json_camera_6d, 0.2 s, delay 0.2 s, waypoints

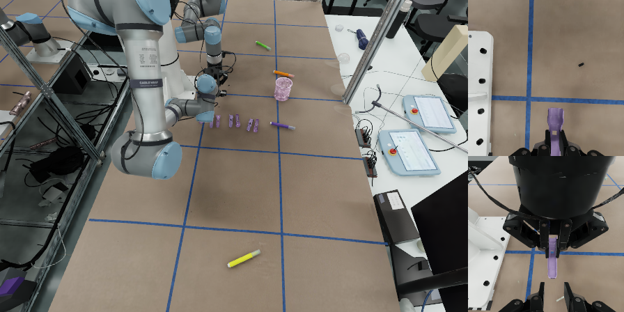R -101 -326 1329, 4 -9 99, 100 7 -4, 32. L -97 -379 1379, 0 56 83, 100 7 -4, 16. Camera 1005, 1 -56 -83
{"right": {"position": [-0.101, -0.326, 1.329], "rotation": [0.067, -0.993, -0.095, 0.997, 0.071, -0.036], "gripper": 0.032}, "left": {"position": [-0.097, -0.379, 1.379], "rotation": [0.082, -0.824, 0.560, 0.997, 0.071, -0.042], "gripper": 0.016}}

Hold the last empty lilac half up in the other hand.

{"right": {"position": [-0.102, -0.332, 1.331], "rotation": [0.077, -0.992, -0.102, 0.996, 0.081, -0.038], "gripper": 0.032}, "left": {"position": [-0.097, -0.379, 1.380], "rotation": [0.075, -0.825, 0.560, 0.997, 0.065, -0.038], "gripper": 0.000}}
